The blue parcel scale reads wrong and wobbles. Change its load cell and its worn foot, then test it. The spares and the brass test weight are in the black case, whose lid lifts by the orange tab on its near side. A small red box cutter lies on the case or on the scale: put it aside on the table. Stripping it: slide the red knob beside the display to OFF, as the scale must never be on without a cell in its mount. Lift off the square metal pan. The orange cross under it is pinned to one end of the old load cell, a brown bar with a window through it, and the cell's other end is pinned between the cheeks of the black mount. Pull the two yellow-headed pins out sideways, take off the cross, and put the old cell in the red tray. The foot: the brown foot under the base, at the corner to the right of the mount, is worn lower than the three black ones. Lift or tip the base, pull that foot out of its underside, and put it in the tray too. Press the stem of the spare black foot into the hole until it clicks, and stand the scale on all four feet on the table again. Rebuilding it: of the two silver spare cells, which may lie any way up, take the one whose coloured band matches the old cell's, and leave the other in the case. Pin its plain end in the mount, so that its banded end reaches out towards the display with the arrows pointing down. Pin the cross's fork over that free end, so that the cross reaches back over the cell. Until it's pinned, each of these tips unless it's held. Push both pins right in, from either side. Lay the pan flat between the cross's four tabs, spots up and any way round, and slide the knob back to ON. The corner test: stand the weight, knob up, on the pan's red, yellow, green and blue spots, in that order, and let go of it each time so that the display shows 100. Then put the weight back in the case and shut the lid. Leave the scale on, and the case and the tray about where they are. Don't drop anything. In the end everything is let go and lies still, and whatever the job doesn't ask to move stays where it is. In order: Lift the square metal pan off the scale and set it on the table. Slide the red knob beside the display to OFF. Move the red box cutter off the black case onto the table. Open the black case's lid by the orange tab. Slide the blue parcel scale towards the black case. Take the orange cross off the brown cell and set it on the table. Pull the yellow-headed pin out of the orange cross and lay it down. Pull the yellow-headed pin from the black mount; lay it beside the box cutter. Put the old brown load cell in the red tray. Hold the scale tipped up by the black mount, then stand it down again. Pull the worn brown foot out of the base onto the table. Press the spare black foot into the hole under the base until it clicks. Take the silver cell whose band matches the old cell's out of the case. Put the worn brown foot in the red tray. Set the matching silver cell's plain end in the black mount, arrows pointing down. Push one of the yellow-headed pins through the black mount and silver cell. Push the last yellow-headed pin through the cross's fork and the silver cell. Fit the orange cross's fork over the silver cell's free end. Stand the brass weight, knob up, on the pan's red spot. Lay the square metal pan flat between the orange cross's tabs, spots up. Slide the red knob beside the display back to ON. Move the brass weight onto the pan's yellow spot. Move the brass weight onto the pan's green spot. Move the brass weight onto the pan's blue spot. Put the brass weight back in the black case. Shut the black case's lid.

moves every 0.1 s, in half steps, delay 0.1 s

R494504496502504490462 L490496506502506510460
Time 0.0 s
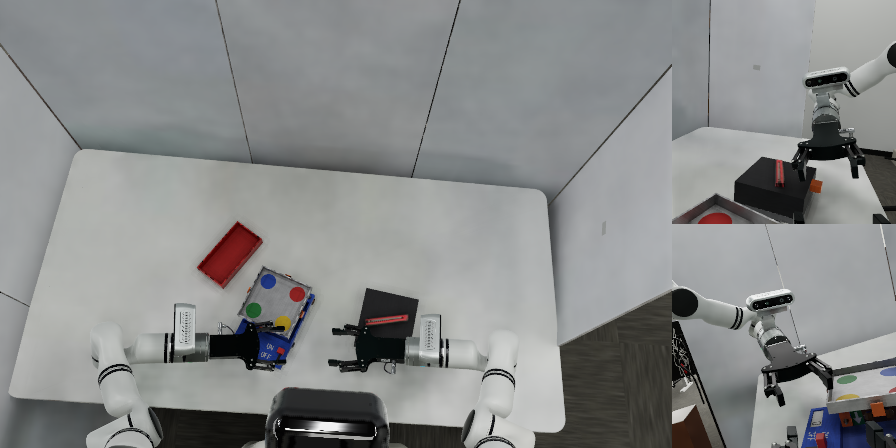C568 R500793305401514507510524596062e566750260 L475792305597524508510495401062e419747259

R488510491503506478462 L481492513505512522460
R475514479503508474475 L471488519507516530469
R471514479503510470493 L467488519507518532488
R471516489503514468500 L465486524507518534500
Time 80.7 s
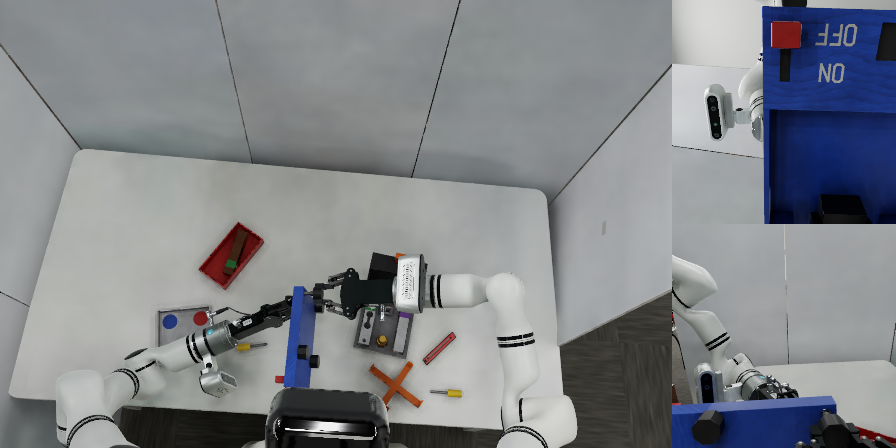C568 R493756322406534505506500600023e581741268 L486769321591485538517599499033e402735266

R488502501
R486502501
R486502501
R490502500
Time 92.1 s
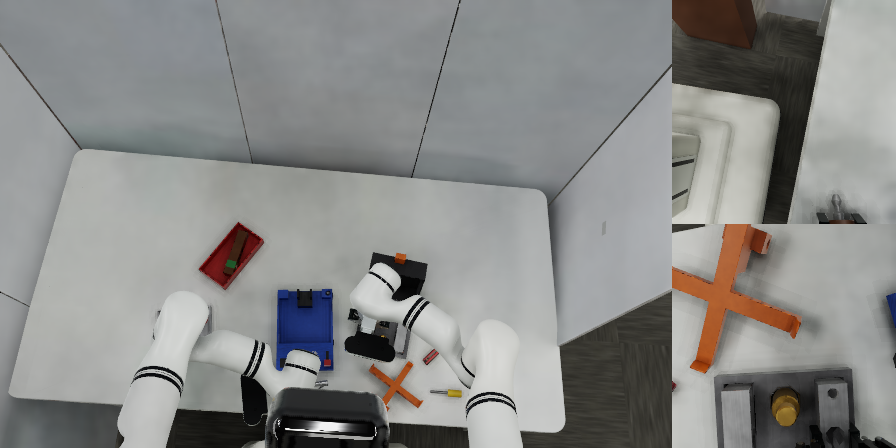C568 R520821322500600502402500521024e561729289 L479823282491600499486500599023e440721297

R500500500500500500490 L502500498500500500489
R500500500500500500490 L502500498500500500489
R500488500 L502474500
R500476500 L500450500
R500478502 L496462506
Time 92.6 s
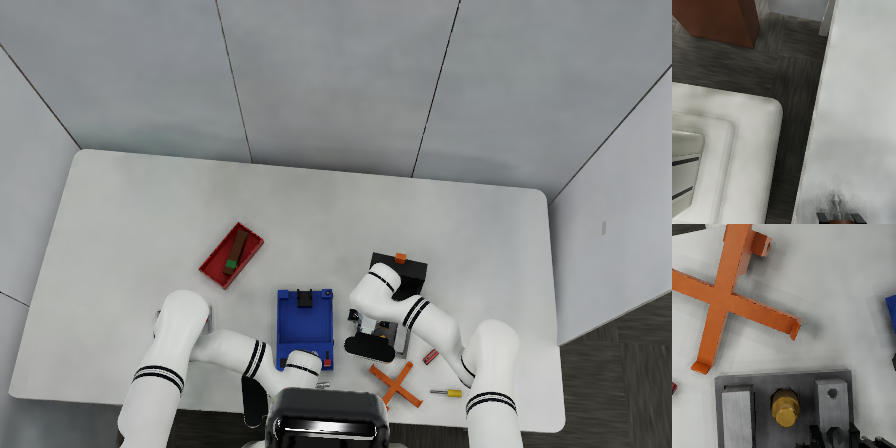C568 R520820322500600501402500521024e561728289 L480819281491600498486501599023e440720297

R500464502 L494464508e492490504
R500444502 L496452504e492486506
R502454506 L494470502
R506476506 L494492506
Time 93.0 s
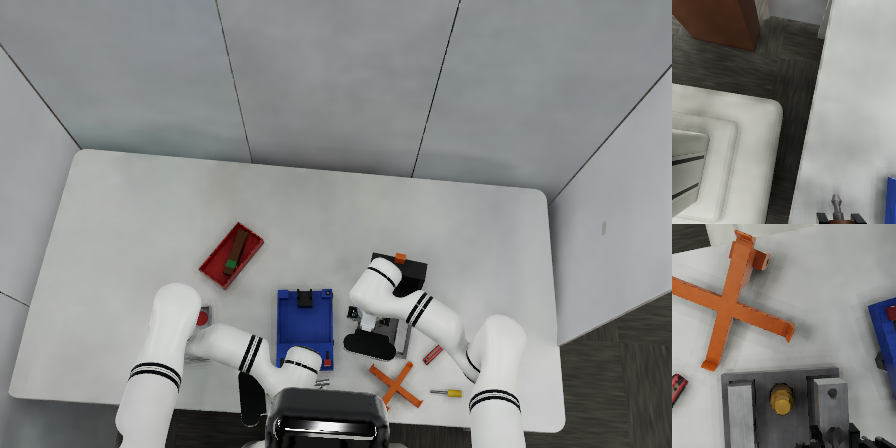C568 R519812321500600501402499521024e563726291 L480811281491600498486501599023e439717299

R502486502 L496498506
R500486502 L496498504
R500484502 L498500504
R502484504
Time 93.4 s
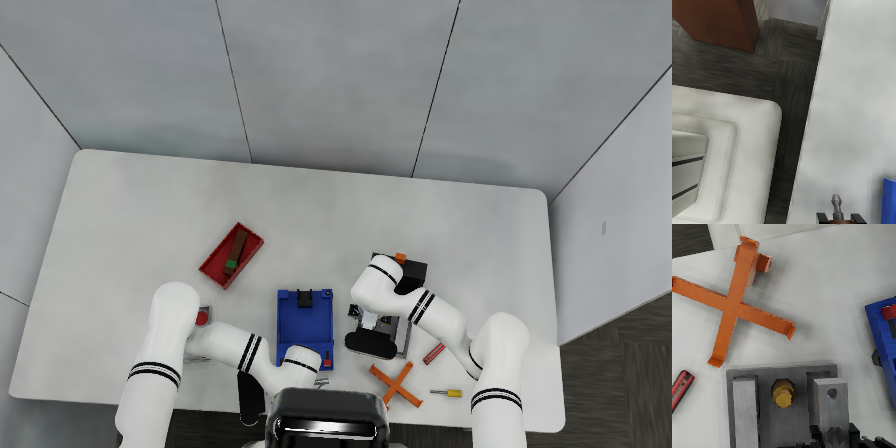C568 R520809322500600501402500521024e563724291 L480810282491600498486501599023e439717299

R500488504
R500492502
R500494502
R502496502
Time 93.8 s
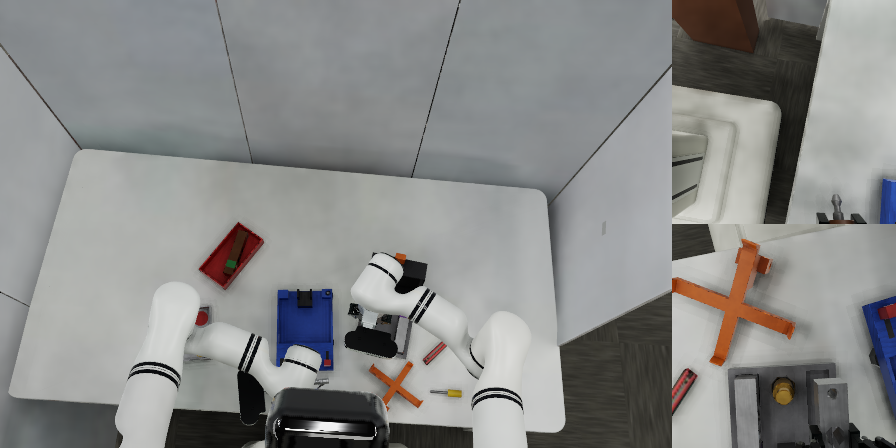C568 R520808322500600501402500521024e563724292 L480810282491600498486500599023e439716299

R502496502
hold
hold
hold
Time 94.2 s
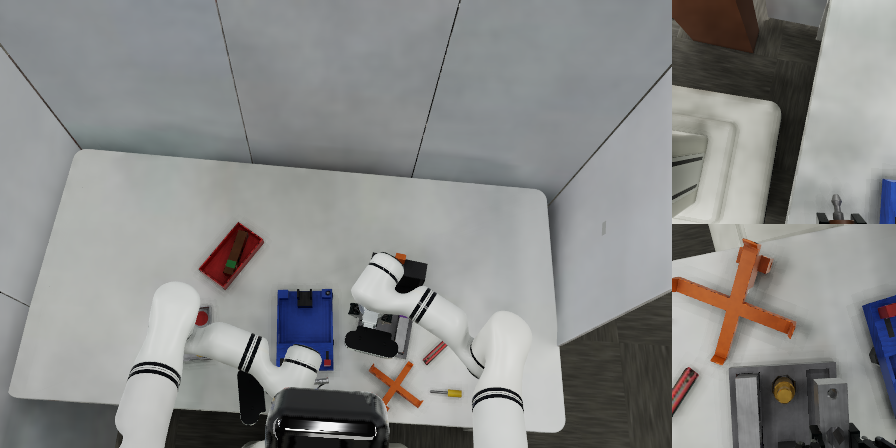C568 R520807322500600501402500521024e564724292 L480810282491600498486500599023e438716299

hold
R492494496502498508490 L483490525502502500490
R486488493503496518490 L468480547
R496494494501498512490 L474486539502500500490
R500496498500500510490 L476488537502502500490
R490492494501496514490 L470482543502506500490
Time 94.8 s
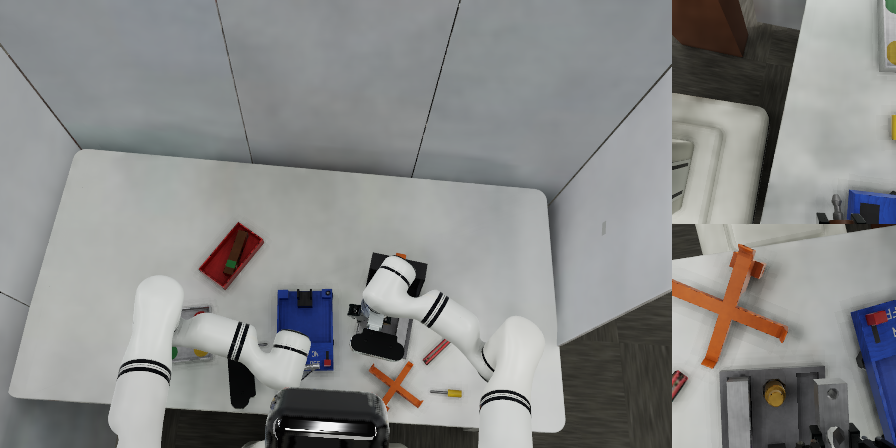C568 R518805321491600503402491519024e569725290 L475807290490600500488498599023e433712301

R492490492501496514490 L461480558
R496496496500500508490 L477488533
R496496496500500510490 L476492535504500500490
R492492494501498514490 L470492547504504498490
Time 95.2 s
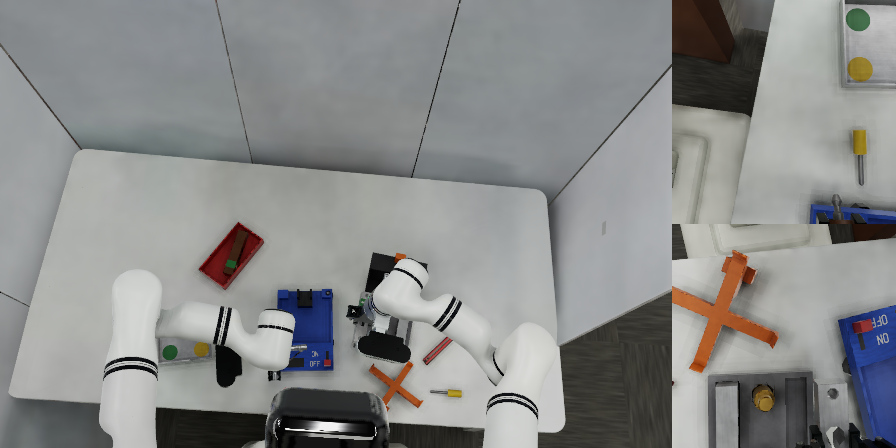C568 R516803320483598503403482516024e573726288 L469804299490599502490497599023e427708302

R494490492501498516490 L461490562504504500490
R496496496500498508490 L476494535
R496496496500498508490 L477498533502500500490e476500493
R490492494501496514490 L470500545502504498490
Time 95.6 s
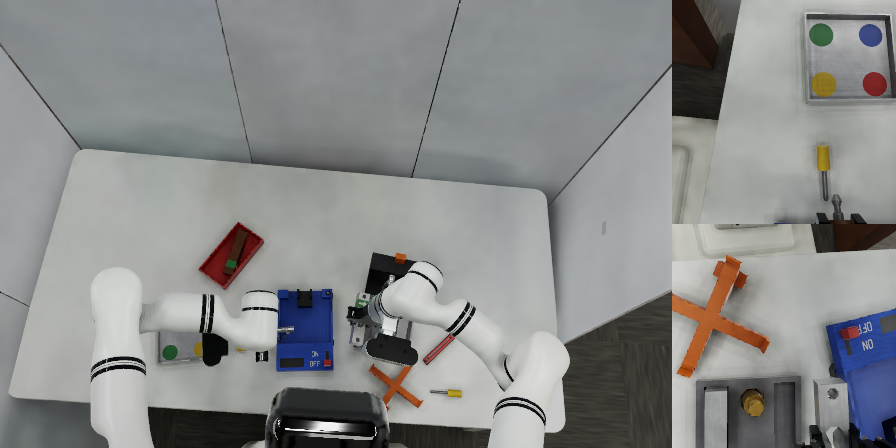C568 R514801319474597503404474514024e577727285 L463803308490599505494494600023e421704301

R490490492501498516490 L457500560
R496496496500500508490 L476500535
R496496496500498510490 L478502535504500500490
R490492494503496514490 L470506545504506500490
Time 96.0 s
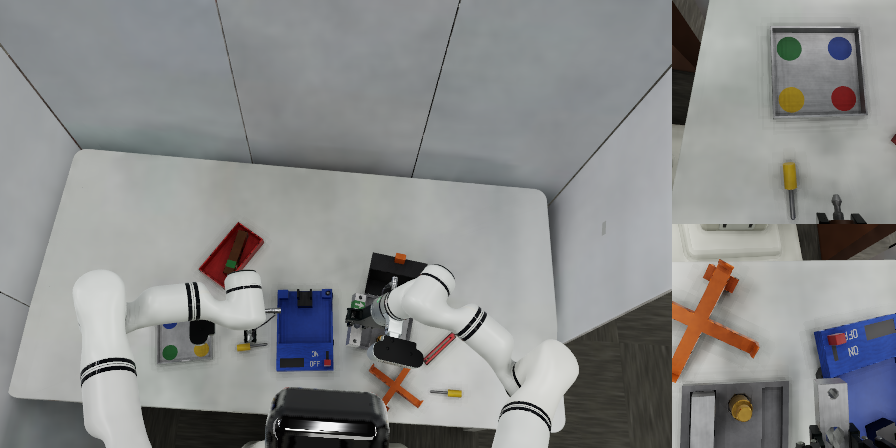C568 R512799318466594503407466512024e581729282 L457803317490599507495493600023e416703300

R492490492501498516490 L457506560
R494494494500500510490 L475504533
R496496496500500508490 L479504533502502498490
R490492494501498512490 L472506547504506498490
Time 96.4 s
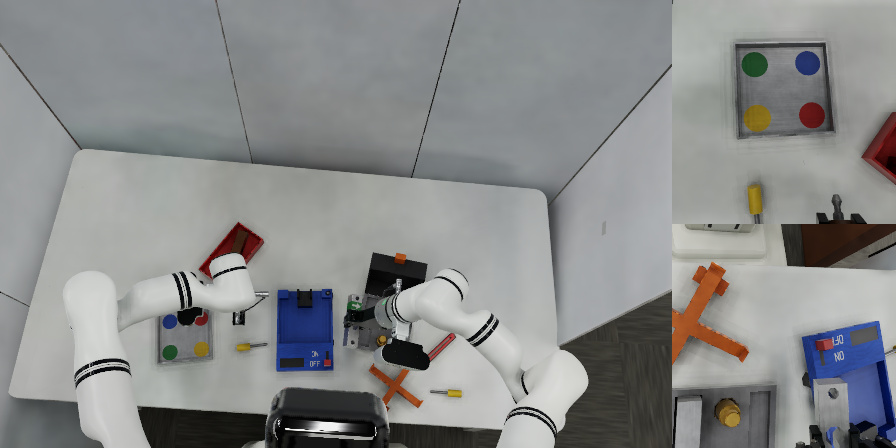C568 R510798317458591503410458510024e584730279 L450804327490599509498491600023e414702299

R490490492501498516490 L459504560
R494494494500498510490 L479502533
R496496496500500510490 L481504533502502498490
R490490494501498514490 L472506547504506498490
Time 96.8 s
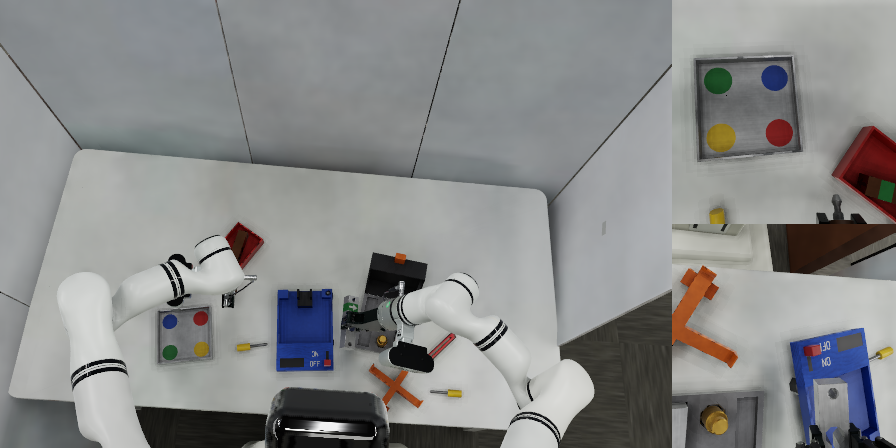C568 R508796316450587503414450508024e586732276 L444804336490599511500489599023e412702299

R490490492501498516490 L461506558
R494494496500498510490 L479504533
R494494494500498510490 L483506531502502500490
R488488493501498516490 L478508547502506498490
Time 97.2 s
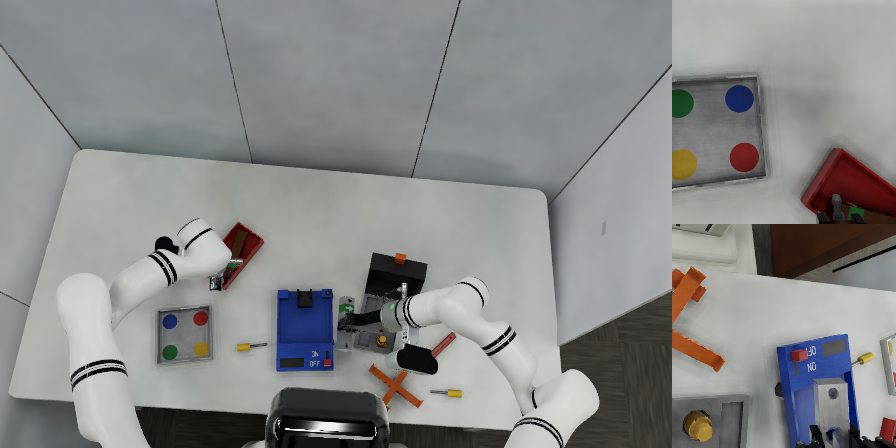C568 R507794315443582503418443505024e588733272 L437805346490599514502487599023e412703299

R490492492501500514490 L474506547504504500490
R488490493501498516490 L489520529
R484484491501496522490 L497534518
R481484489499496524490 L502542508
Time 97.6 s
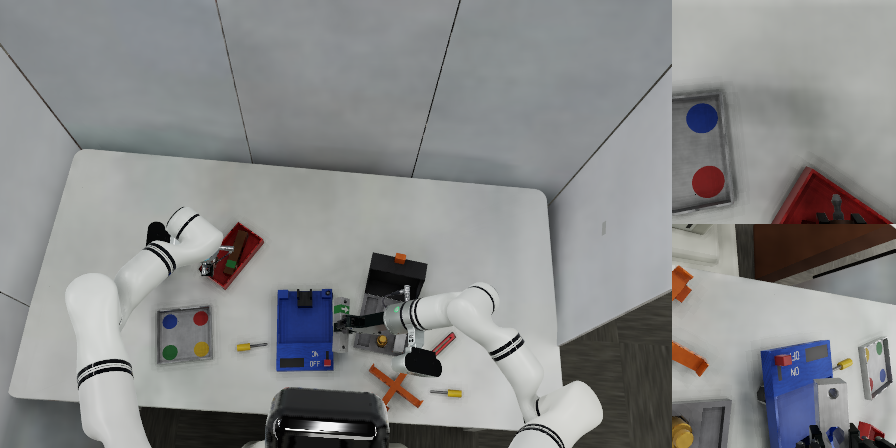C568 R504791313434575502425434502024e589735268 L431808354490598516505484599023e415705299

R481484487499496524490 L510548500
R481484489501498524490 L510550496e520540491
R484486491499498522490 L506552494e522540491
R490492494499498512490 L506542492
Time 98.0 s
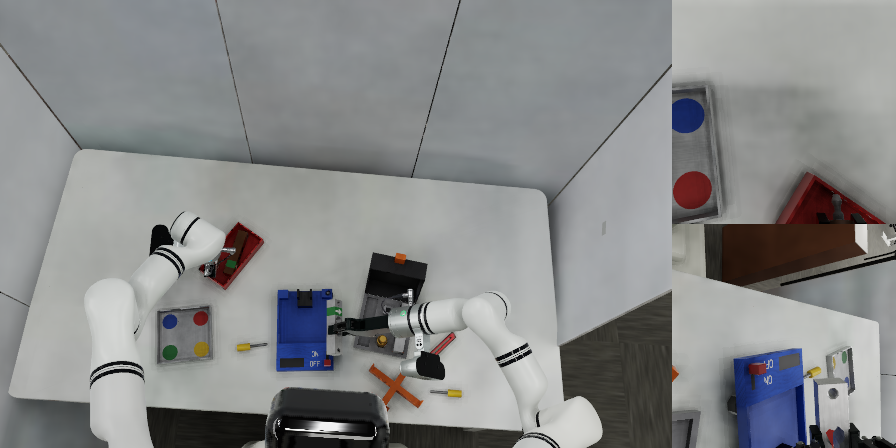C568 R501788311422563501437422499024e589738264 L431816356490598516505484599023e419711299

R494496496 L510528494
R496500498 L506514498500502498514
L506506498500502498509
L504502498500500498505
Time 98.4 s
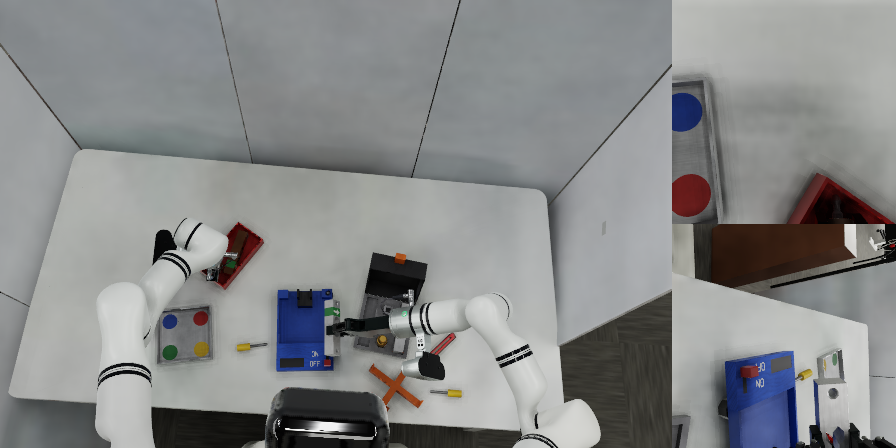C568 R500787311420560500440420499024e589739263 L431821355490598516505485599028e422715298

L504502498
hold
hold
L502480500
L502458500
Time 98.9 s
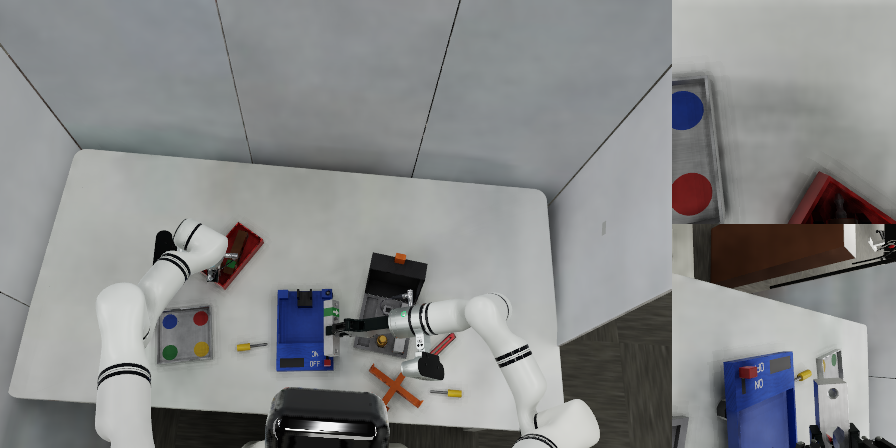C568 R500787311420560500440420498024e589739263 L432820355491598516505485599032e421714298

L494440502
L492430502
L494440504
L510446494504514498505
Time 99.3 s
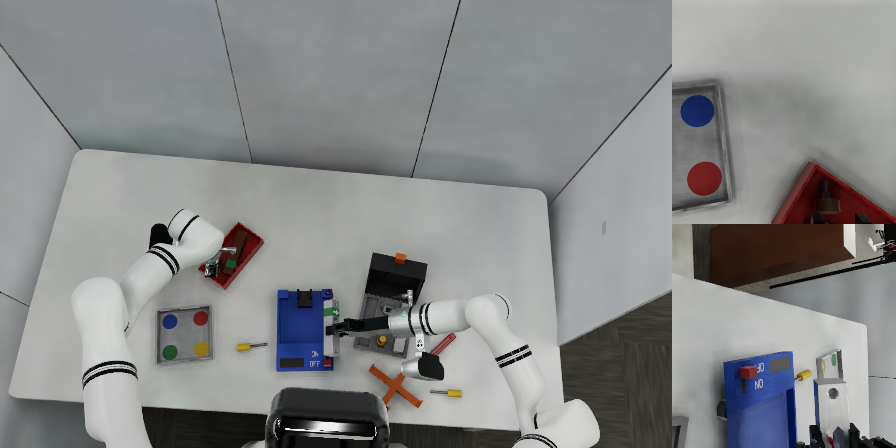C568 R500787311420560500440420499024e589739263 L433809354492598516505485599032e415708298

L527446481504528492505
L509466488502518494500
L507478486504516496500
L531476475504530490500
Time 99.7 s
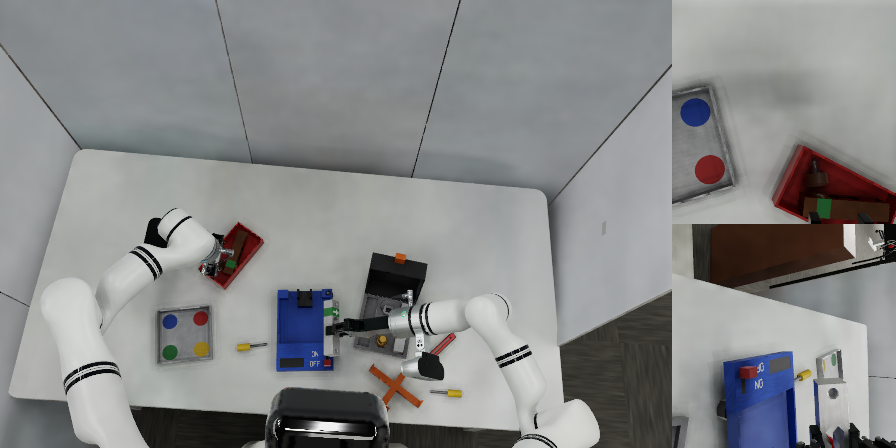C568 R500787311420560500440420499024e589739263 L437800352499598519519482597036e407702296

L539472474505534488500
L531472475506530490500
L537472470503534488500e467500475
L537472472505534488500e471502475
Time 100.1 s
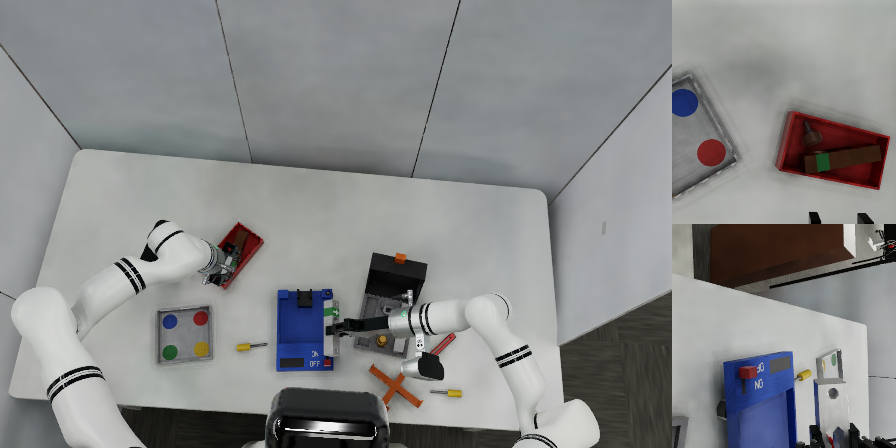C568 R500787311420560500440420499024e589739263 L447794346512597521541476588036e400700292

L533476467504532490500
L537474470503532488500
L539472474505532488500
L539474470503532488500
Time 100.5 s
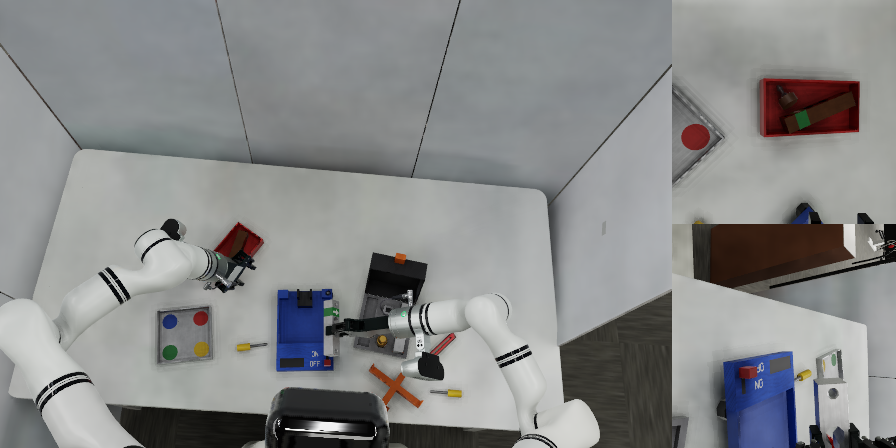C568 R500787311420560500440420499024e589739263 L455788340526595519559469574036e395699289

L539472470503532488500
L539472472503532488500
L539472470503534488500
L539474468503532488500
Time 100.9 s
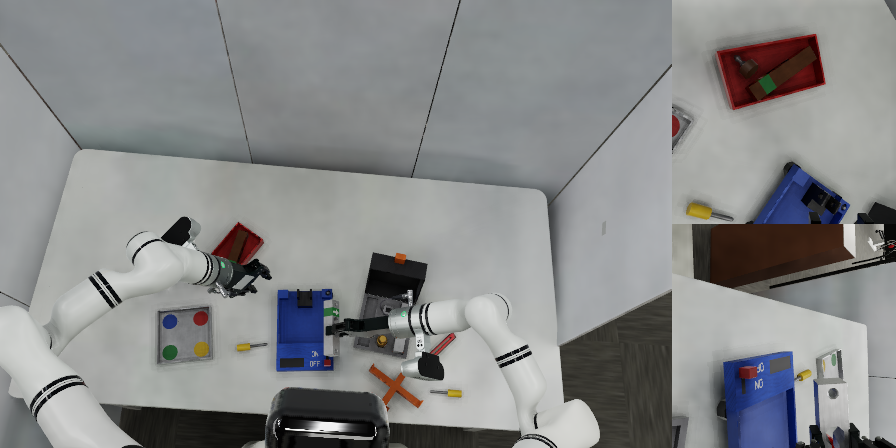C568 R500787311420560500440420499024e589739263 L464782334539591514573460555036e393699287

L539474468503532488500
L541474468503534488500
L543474468501534488500e508520504
L543474466501534488500e512522505
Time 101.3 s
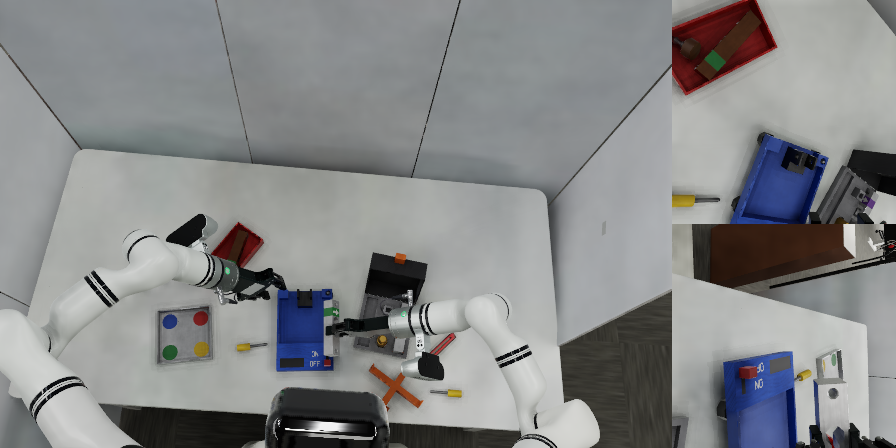C568 R500787311420560500440420499024e589739263 L472776328550587506581451534036e393700286

L544476464501534488500
L544476464501534488500
L547486470503528488500
L545498474502522492500
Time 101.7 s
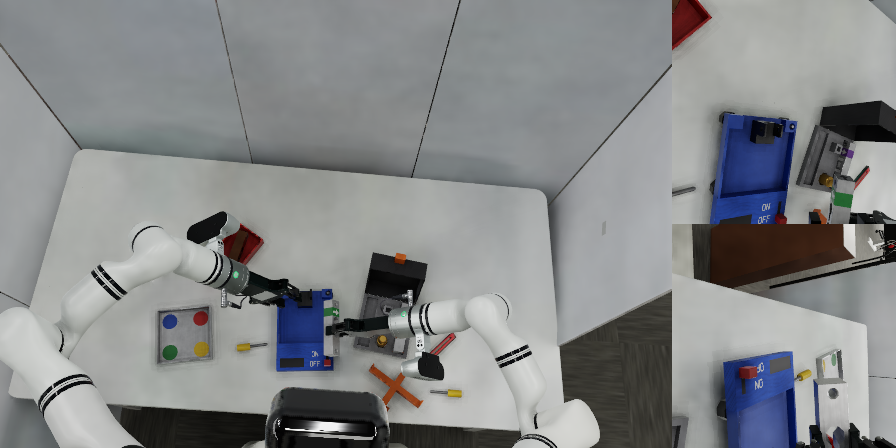C568 R500787311420560500440420499024e589739263 L481771322557582495582444512036e396703288

L537502478502518494500
L527502485500512496500
L518510491498506498500
L516514493
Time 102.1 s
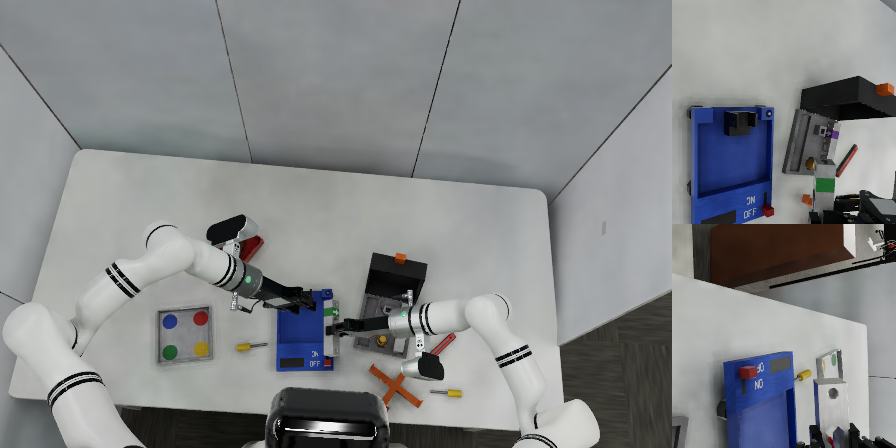C568 R500787311420560500440420499024e589739263 L487771319560580490580440503036e400706290

L514514493
L512512495
L510510496
L510510496
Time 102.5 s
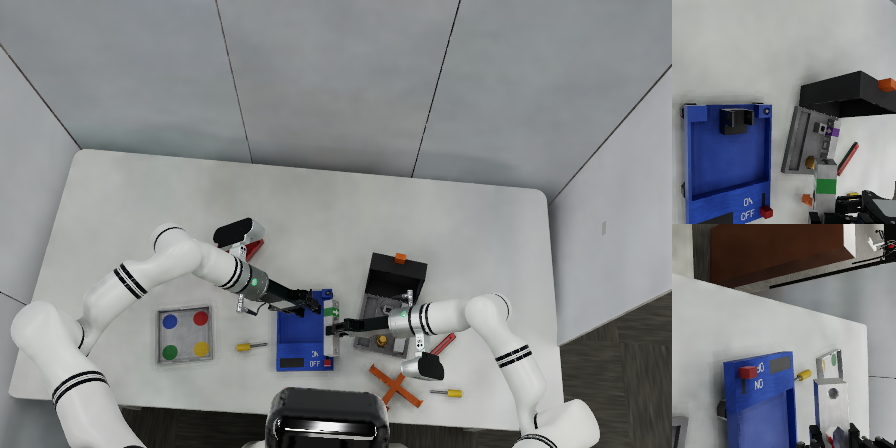C568 R500787311420560500440420499024e589739263 L489774318560580489580440503036e401707291

L510510498500502500500
L510510496
L508506498
L504504498
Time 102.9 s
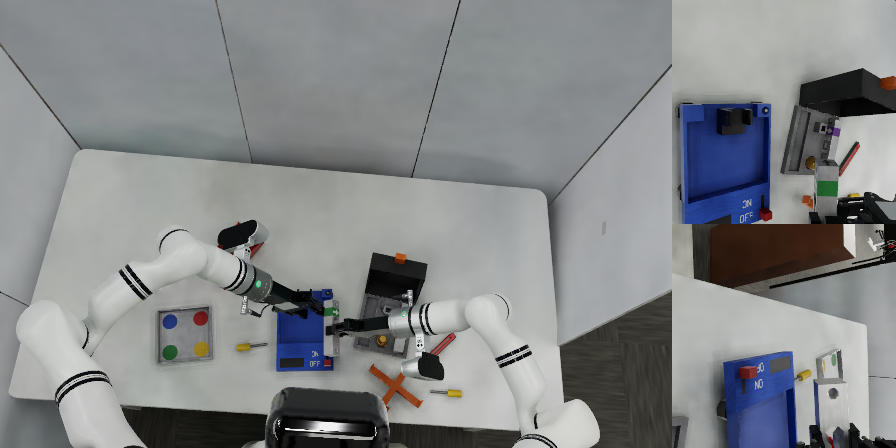C568 R500787311420560500440420499024e589739263 L491775317560580489580440502036e402708291

hold
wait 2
L514520503
L524534507
L524528503
